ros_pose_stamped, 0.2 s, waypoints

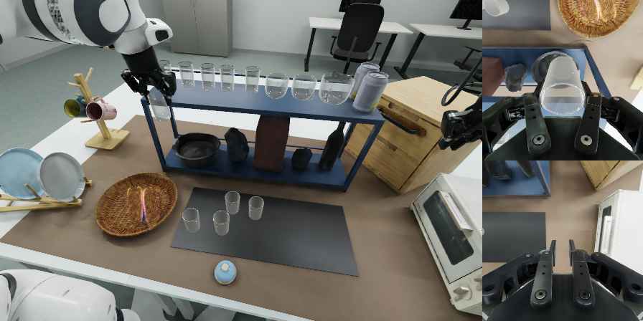R 438 -373 404, 26 2 -97, 5 -100 0, 22. L 498 372 390, 25 0 -97, -6 100 -1, 54. Camera -36 26 700, 72 13 -68, 19 -98 2
right_pose: {position: {x: 0.4381, y: -0.3729, z: 0.4042}, orientation: {x: -0.991, y: -0.025, z: -0.130, w: 0.004}}
right_gripper: {position: 0.0215}
left_pose: {position: {x: 0.4977, y: 0.3719, z: 0.3902}, orientation: {x: -0.032, y: 0.992, z: -0.002, w: 0.126}}
left_gripper: {position: 0.0541}

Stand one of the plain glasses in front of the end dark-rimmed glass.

right_pose: {position: {x: 0.4382, y: -0.3728, z: 0.4042}, orientation: {x: -0.991, y: -0.024, z: -0.130, w: 0.005}}
right_gripper: {position: 0.0217}
left_pose: {position: {x: 0.5448, y: 0.4012, z: 0.4222}, orientation: {x: -0.034, y: 0.993, z: 0.005, w: 0.113}}
left_gripper: {position: 0.0135}
